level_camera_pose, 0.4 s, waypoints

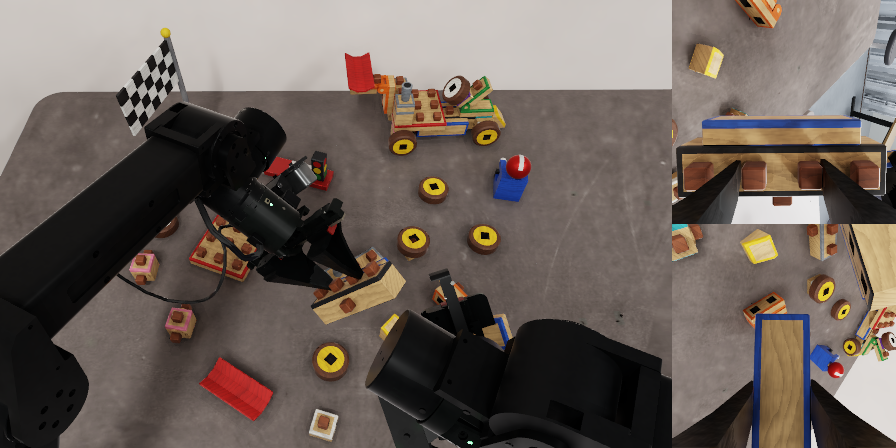R 132 494 209, 11 77 63, -32 -57 75, 31. L 7 531 301, 74 61 -29, 60 -79 -12, 45. Camera 714, 0 81 58, 100 0 0
R533624302511577563468443575031 L502633325574561471560421488045

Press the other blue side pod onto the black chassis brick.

R508629304513565575445442560019 L502633325574561471560421488033
